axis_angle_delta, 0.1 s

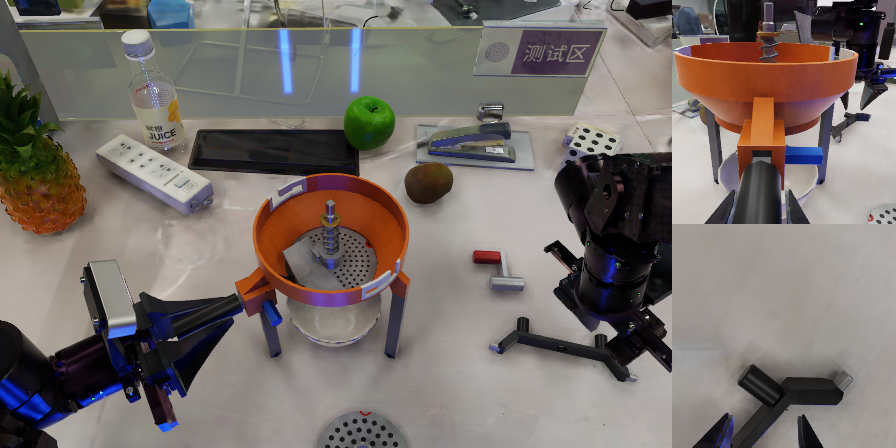R 383 -325 41, 1 -25 -97, -91 -40 9, 30. L 363 87 126, 47 -88 4, -88 -47 -1, 20. Camera 71 -26 604, 65 -1 -76, -1 -100 0

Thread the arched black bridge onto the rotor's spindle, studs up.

right position: 0.2 -0.2 0.4; rotation: 0.46 0.09 0.88 11.9; gripper: 3.2
left gripper: 0.0
